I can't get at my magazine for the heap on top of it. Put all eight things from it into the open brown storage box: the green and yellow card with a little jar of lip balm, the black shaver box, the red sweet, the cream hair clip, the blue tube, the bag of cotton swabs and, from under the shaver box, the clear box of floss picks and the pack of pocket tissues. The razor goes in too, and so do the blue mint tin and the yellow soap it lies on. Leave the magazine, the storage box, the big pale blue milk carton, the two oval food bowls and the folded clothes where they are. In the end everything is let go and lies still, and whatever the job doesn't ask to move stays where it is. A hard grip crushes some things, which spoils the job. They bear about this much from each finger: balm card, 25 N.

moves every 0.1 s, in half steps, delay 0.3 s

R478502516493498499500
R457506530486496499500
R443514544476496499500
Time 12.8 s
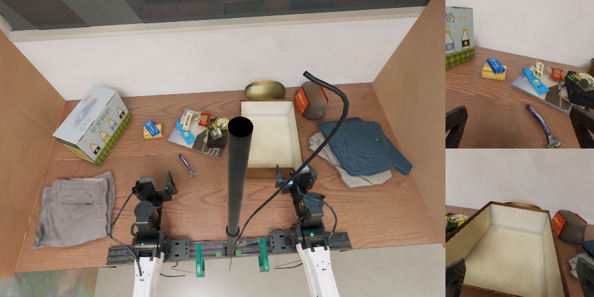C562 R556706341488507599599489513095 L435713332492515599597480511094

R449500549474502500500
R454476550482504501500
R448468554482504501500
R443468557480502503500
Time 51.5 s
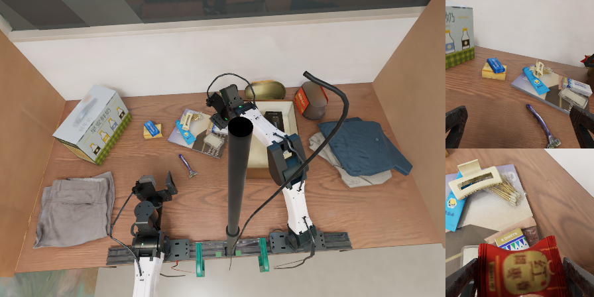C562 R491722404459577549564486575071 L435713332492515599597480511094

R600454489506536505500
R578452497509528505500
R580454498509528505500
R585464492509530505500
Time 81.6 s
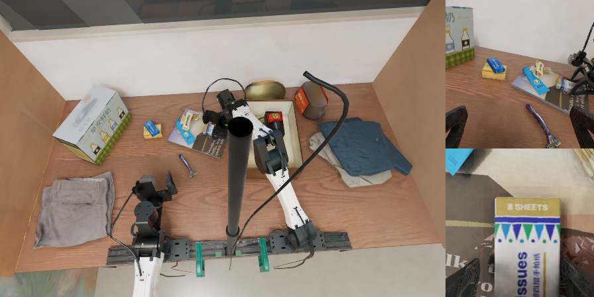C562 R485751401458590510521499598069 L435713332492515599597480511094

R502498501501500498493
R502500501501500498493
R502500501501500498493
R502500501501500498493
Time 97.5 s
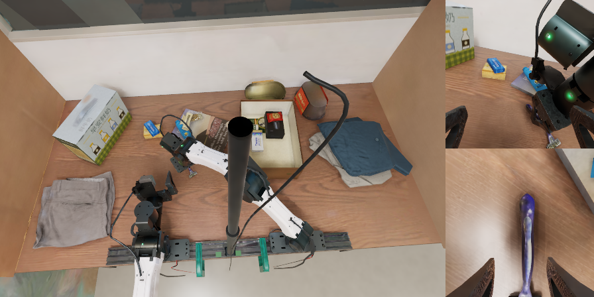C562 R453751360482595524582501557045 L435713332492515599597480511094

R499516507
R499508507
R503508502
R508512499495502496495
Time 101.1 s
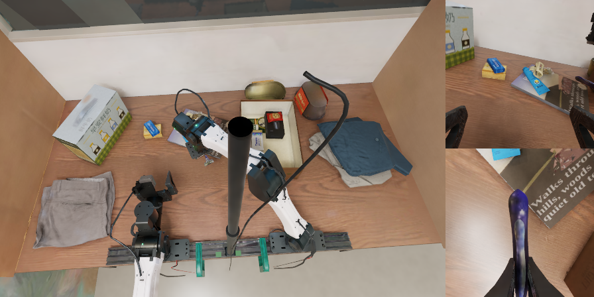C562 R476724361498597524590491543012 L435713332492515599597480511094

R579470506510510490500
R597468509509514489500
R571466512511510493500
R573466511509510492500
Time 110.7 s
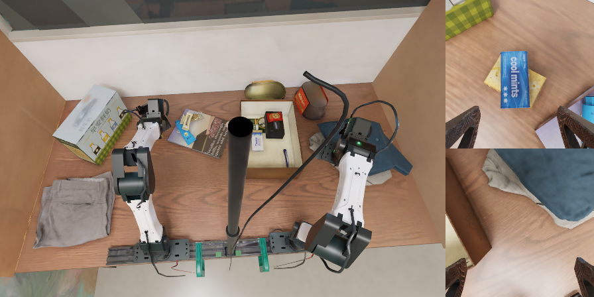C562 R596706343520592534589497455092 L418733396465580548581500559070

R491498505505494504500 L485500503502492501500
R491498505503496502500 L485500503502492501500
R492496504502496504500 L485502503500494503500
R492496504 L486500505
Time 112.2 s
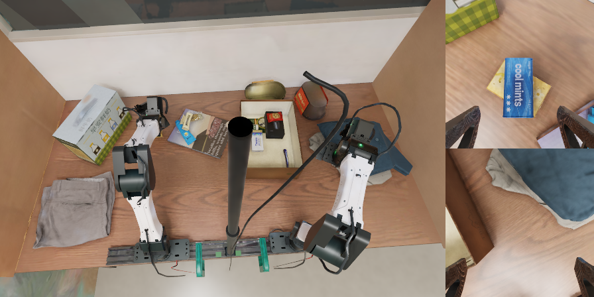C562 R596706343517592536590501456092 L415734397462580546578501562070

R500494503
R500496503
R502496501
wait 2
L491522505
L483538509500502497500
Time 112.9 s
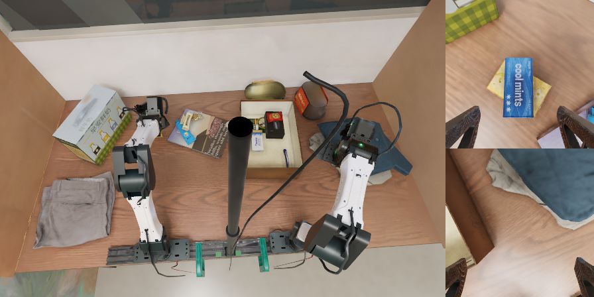C562 R596706343517592536590501456092 L415734397462580546578501562070

L480546510
L483546509
L491538511
L496534512498506499500
L497526513498506499500
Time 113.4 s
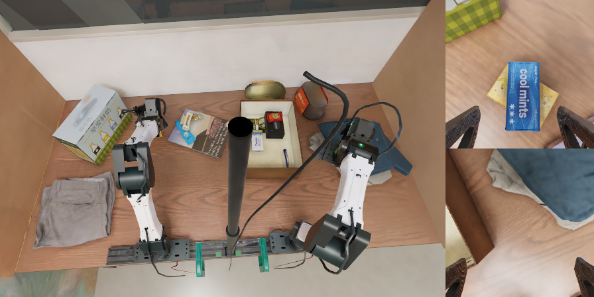C562 R596706343517592536590501456092 L413737398461580546577501564070

L497514513501506498500
L498508516503506500500
L498506519504506498500
L498510519
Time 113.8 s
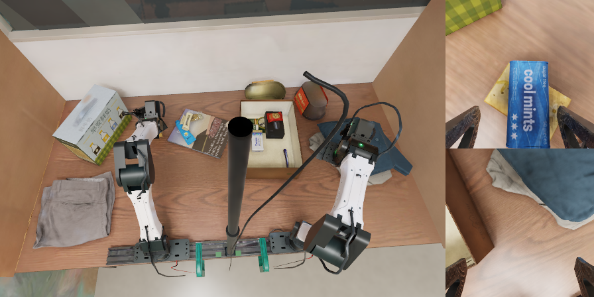C562 R596706343517592536590501456092 L411743399462581544577502564070

L498508519
L501506518
L502502514
L504502511
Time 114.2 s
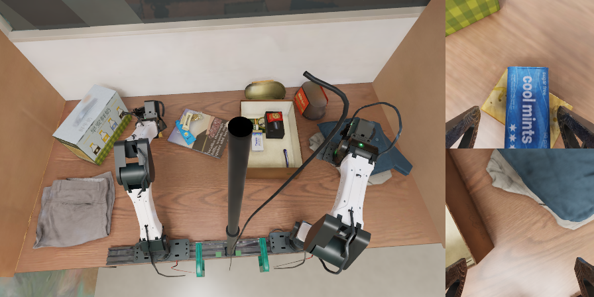C562 R596706343517592536590501456092 L410745401462581545577501563070

L504502508501504498495
L504502508501504498495
L504502505501504498493
L505502504501504498493
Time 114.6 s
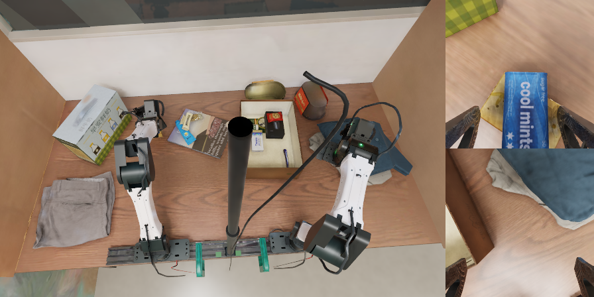C562 R596706343517592536590501456092 L409745402462581545577501563069

L505504504500504500493
L503502502500504500493
L502504501500502500493
L502502501500502500493
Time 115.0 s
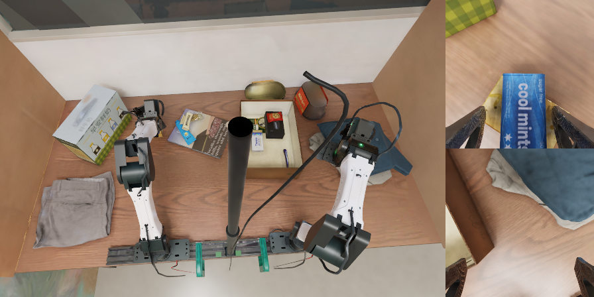C562 R596706343517592536590501456092 L410745403462581546578501563059

L501502498500500500493
L501502498500500500493
L500502497500500500493
L500502497498500499493
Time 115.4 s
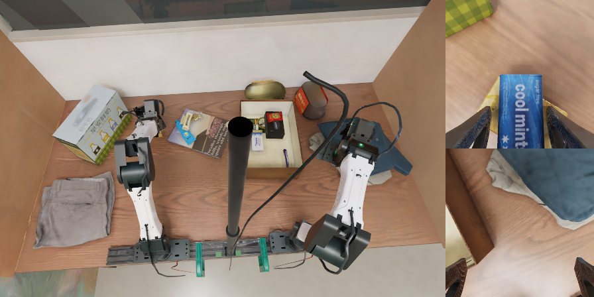C562 R596706343517592536590501456092 L410745403463581546579500562048

L501504496498500499494
L498504496497500500495
L498502496497500500495
L500502497
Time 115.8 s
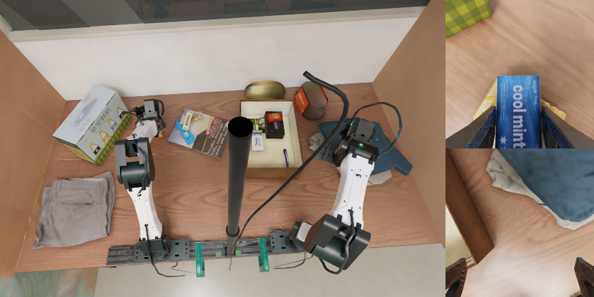C562 R596706343517592536590501456092 L410745403463580547579500562040

L500502497498500499506
L500502497
L500502497
L500502497
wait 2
L503486500
L504472501
L515444494502500501500
L526416490506502502500
L557390481518508503500
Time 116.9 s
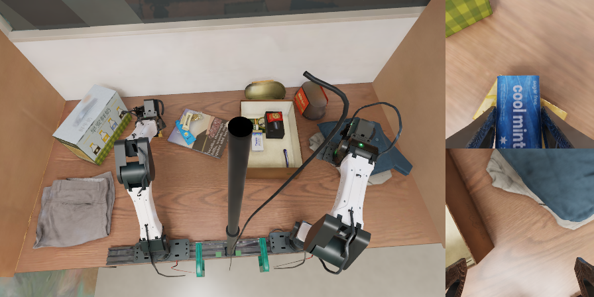C562 R596706343517592536590501456092 L410745403464581546579500561040

L582370482529510505500
L602380486530512503500
L600404489528510504500
L587432486525506504500
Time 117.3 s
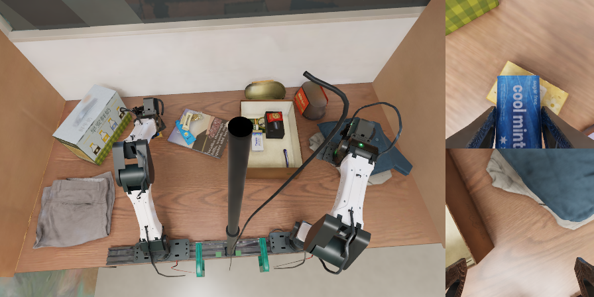C562 R596706343517592536590501456092 L413739398465583543580503560040

L551452486518500503500
L553452488519500502500
L563448488522502502500
L578444484524504501500
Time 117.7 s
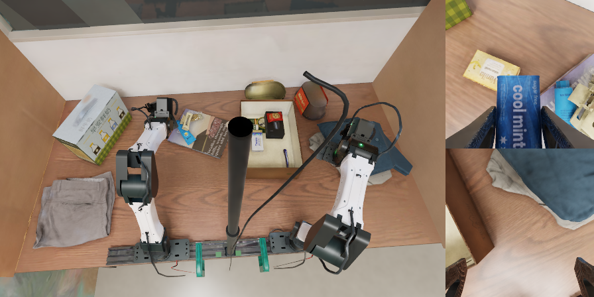C562 R596706343517592536590501456092 L429729396469579553586498552040

L563446491523502500500
L560448491521502499500
L566450490521502499500
L577448486521502499500
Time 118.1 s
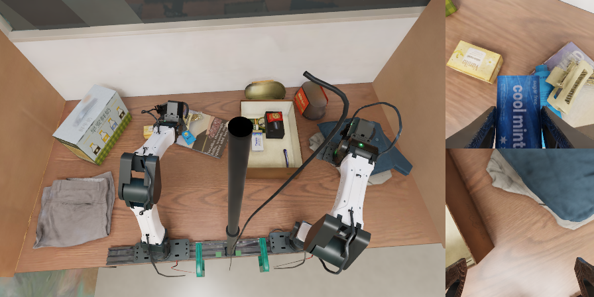C562 R596706343517592536590501456092 L440728393472577557588497547040

L591446487521506499500
L589444486521506496500
L582446485521504496500
L582444485519504495500
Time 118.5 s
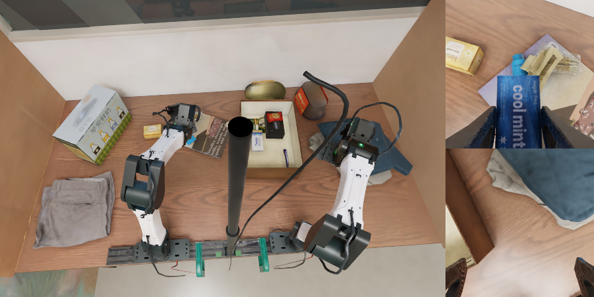C562 R596706343517592536590501456092 L451726392476575561591495542040

L585444485516506495500
L585442485516506495500
L589434493518506493500
L591430497519506492500
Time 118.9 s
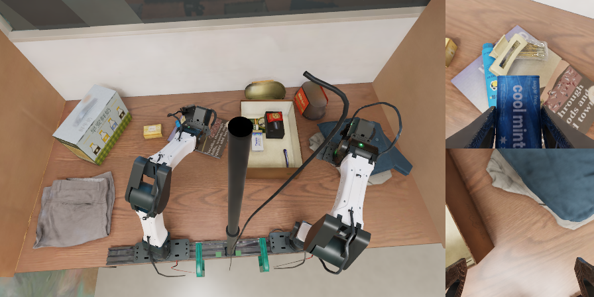C562 R596706343517592536590501456092 L466724389481574565593493535040

L592434498518506493500
L592444495514504495500
L592454495511504496500
L590462494508506496500
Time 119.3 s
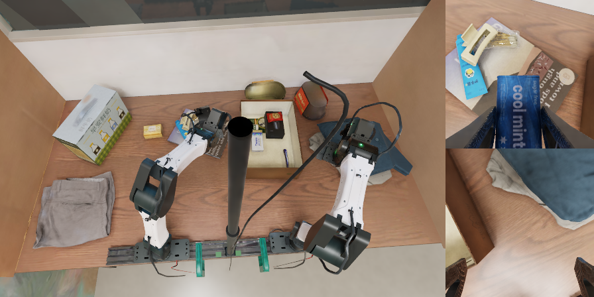C562 R596706343517592536590501456092 L480721386487573567596492527040

L590462494508506496500
L592460495508506496500
L595458495508506496500
L595460495507506498500
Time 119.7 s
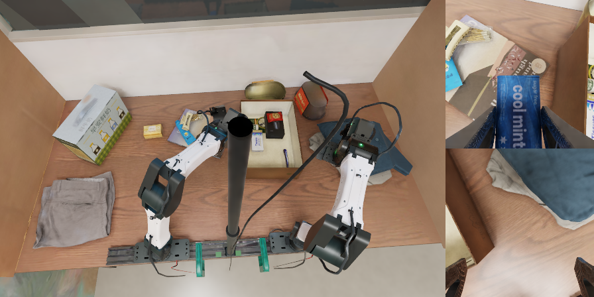C562 R596706343517592536590501456092 L495717383492574567598492521040

L596464493507506498500
L595466495507506498500
L594480499506506499500
L593494504506504499500
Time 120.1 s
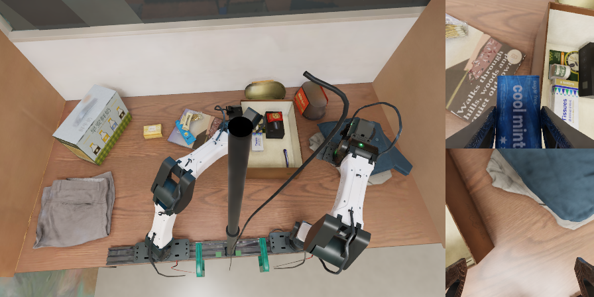C562 R596706343517592536590501456092 L509715381496576565599494514040

L589504506504504501500
L571526512502504501500
L557538521503506500500
L546546525502506501500
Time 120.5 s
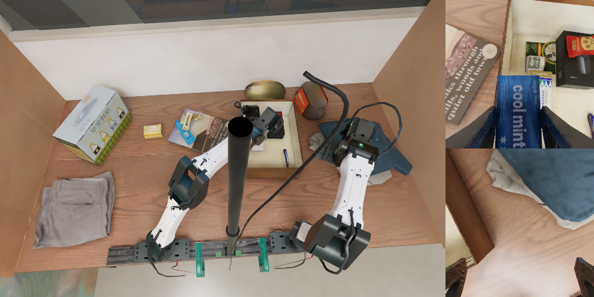C562 R596706343517592536590501456092 L523716381498578562600497508040

L536552525500508503500
L526550525502510501500
L517542523502510501500
L511518521503506500500
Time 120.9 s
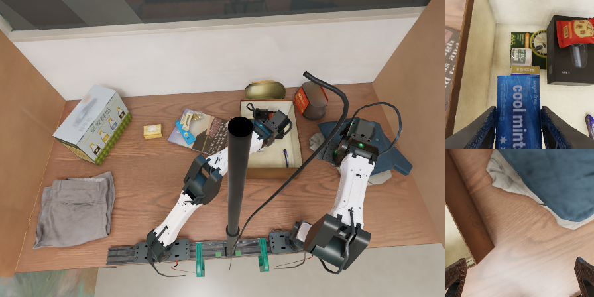C562 R596706343517592536590501456092 L531727383497581559600500504040

L505518519
L510514520507502498500
L511508521509502495500
L509508517508502496500
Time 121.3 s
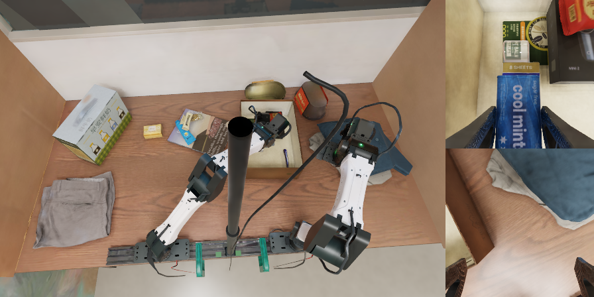C562 R596706343517592536590501456092 L532736385497582556600503500040

L501518511
L501516506
L501520506
L501520506
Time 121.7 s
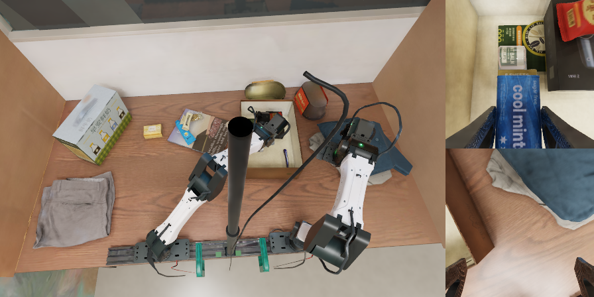C562 R596706343517592536590501456092 L534738388500581559600501499040

L502522507
L499522507
L501518506
L500512503
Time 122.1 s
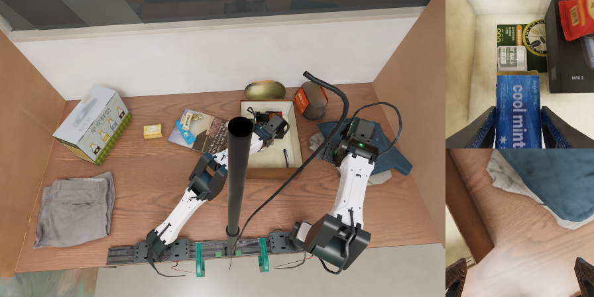C562 R596706343517592536590501456092 L533740389500581559600501499040

L503506502
L503506502
L503504502
L503504502
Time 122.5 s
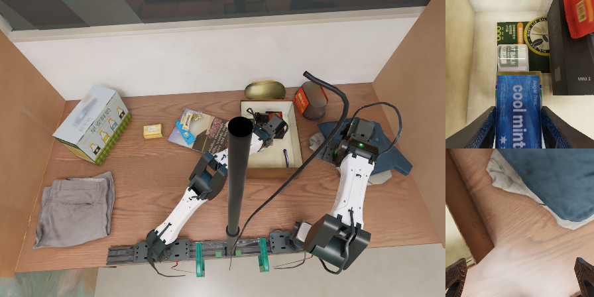C562 R596706343517592536590501456092 L533742389500581558600501499040

L500504500
hold
hold
L502496501
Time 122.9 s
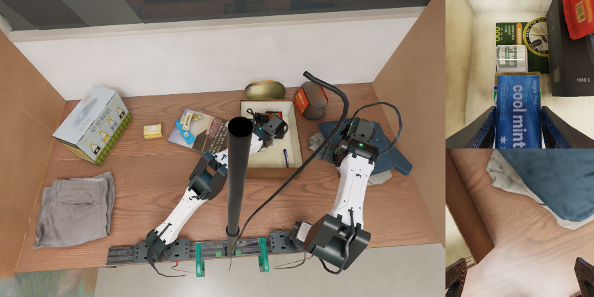C562 R596706343517592536590501456092 L533742390500581559600501499040

L502496501
L502496501
L503496500
L503496500
L503496500
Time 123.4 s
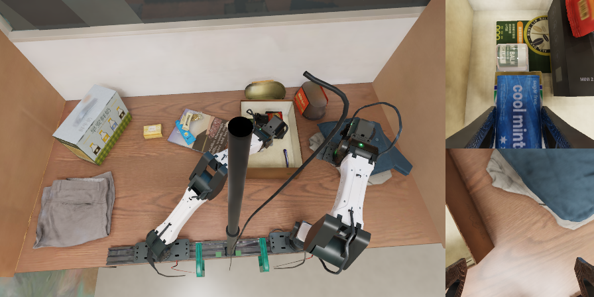C562 R596706343517592536590501456092 L533743390500581559600501499040

hold
hold
hold
hold
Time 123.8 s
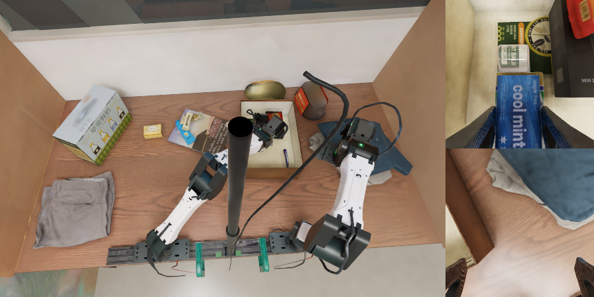C562 R596706343517592536590501456092 L533743390499581559600501499040

hold
L500498500500500500514
L502496501500500500514
L502498501500500500508
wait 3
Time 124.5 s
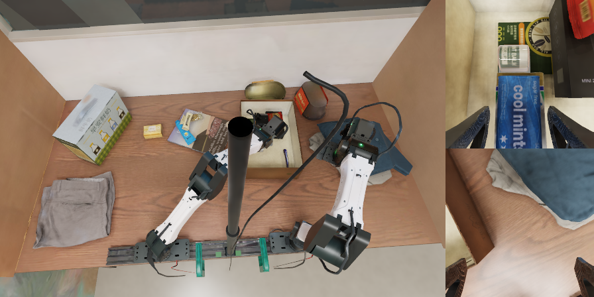C562 R596706343517592536590501456092 L533743390499581559600502500053

hold
hold
L497504498
L498504499
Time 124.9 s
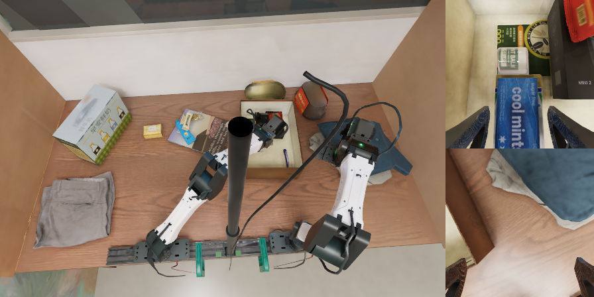C562 R596706343517592536590501456092 L533742390500580560600501500053

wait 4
L506476489
L512452481
L522414474506498492500
L533386467514498485500
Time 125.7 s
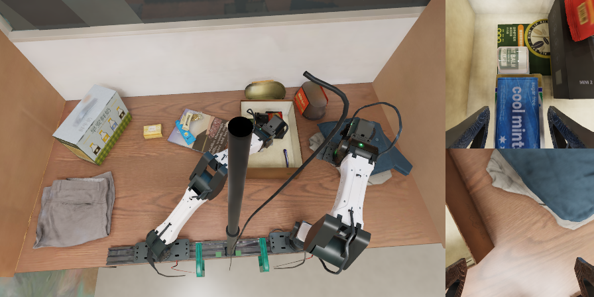C562 R596706343517592536590501456092 L533742390499581559600502500053

L513364457517496481500
L492330458525494474500
L484354475523492477500
L457392487520492480500
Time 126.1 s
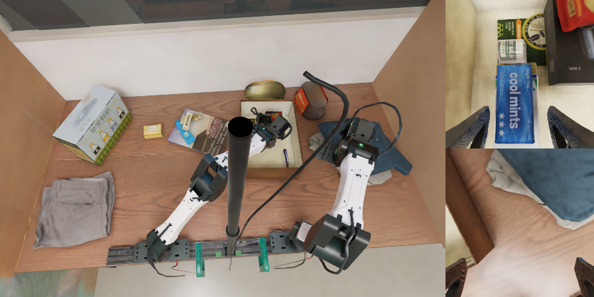C562 R596706343517592536590501456092 L535737385498582558600504498053

L433442491515492487500
L415466485509494492500
L404464497512494491500
L401460507516496489500
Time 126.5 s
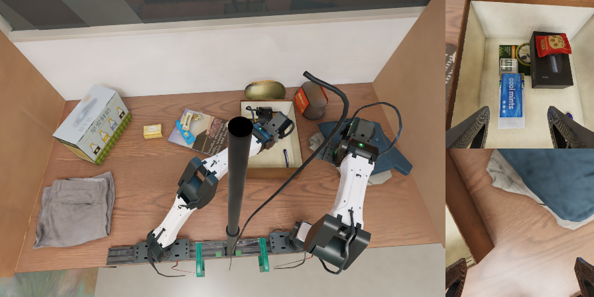C562 R596706343517592536590501456092 L534718381506574567600493499053

L401468504515498491500
L403482501511500496500
L407492499508502496500
L412496500508502496500
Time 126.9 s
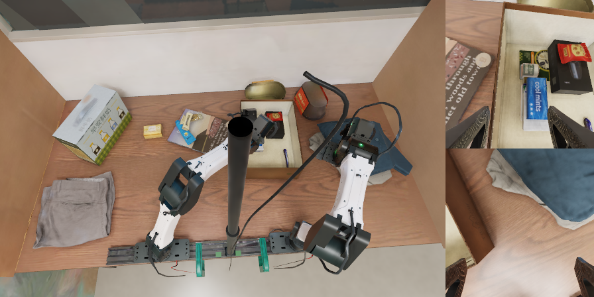C562 R596706343517592536590501456092 L519716381506569572599488503053

L412496500508502496500
L413496501508504499500
L413496501507504501500
L414496500504504501500
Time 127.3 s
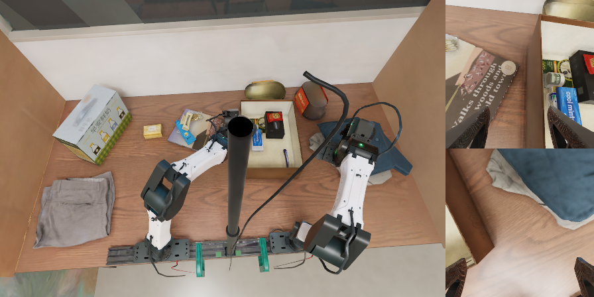C562 R596706343517592536590501456092 L504718383504565575599487505053

L414498500504504501500
L416496501504504501500
L417498499503504502508
L420498499500506503508
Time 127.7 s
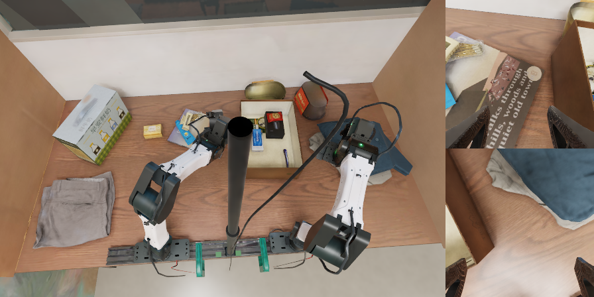C562 R596706343517592536590501456092 L489720385502564577599489507053

L420498499500506503500
L422498500499506502509
L422498500499506502509
L422498500499506502500
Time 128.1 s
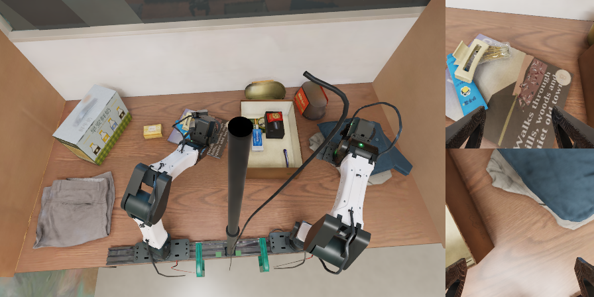C562 R596706343517592536590501456092 L474723387498564576599492510060

L423498498496506502509
L424496500493506502509
L427498499492506501500
L428498505492508501508
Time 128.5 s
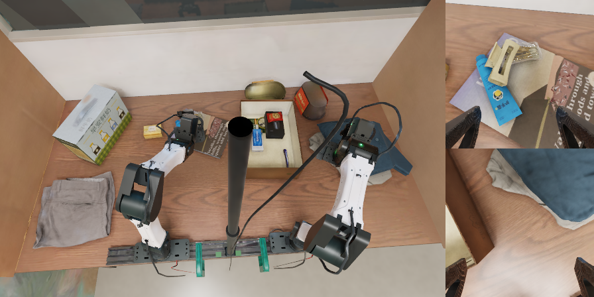C562 R596706343517592536590501456092 L459726389494567574599495512071

L427494512493508499508
L428498518491508498500
L429506516488508499507
L429510516487508497507
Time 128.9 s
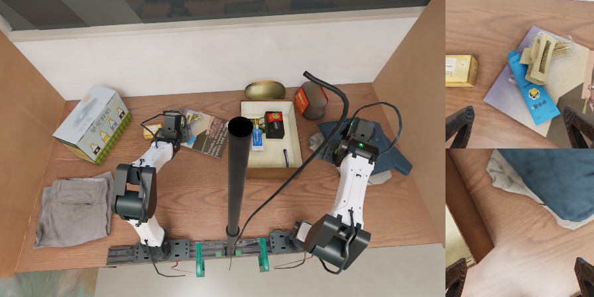C562 R596706343517592536590501456092 L446729388491572569599499514081

L431508517488508496500
L431508520491506495500
L437510519491506495500
L445510518492508494500
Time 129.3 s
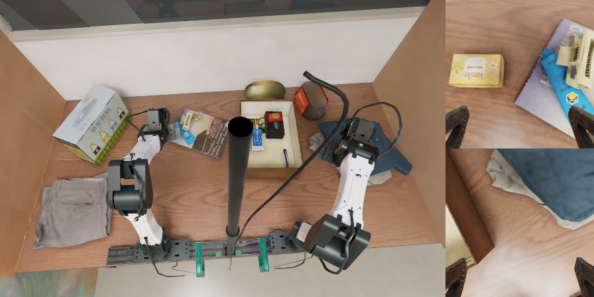C562 R596706343517592536590501456092 L430732390489579561599501516091

L458506515495508494500
L472506516499508494500
L483508515504506495500
L491510515504506495500
